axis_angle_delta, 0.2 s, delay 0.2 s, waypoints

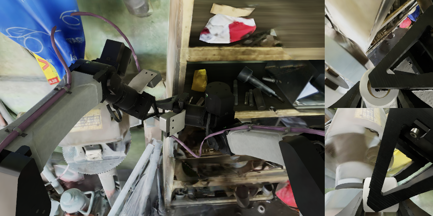R 416 21 1050, 34 92 -18, 50 -1 87, 31. L 411 36 1054, 19 -56 -81, -64 -69 33, 32. Camera 46 33 1585, 57 -5 -82, -5 -100 3

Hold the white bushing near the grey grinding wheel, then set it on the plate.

right position: 0.2 -0.2 -0.3; rotation: -0.34 -0.16 -0.93 1.2; gripper: 5.0
left position: -0.2 0.0 0.1; rotation: 0.12 0.04 0.99 0.5; gripper: 1.8
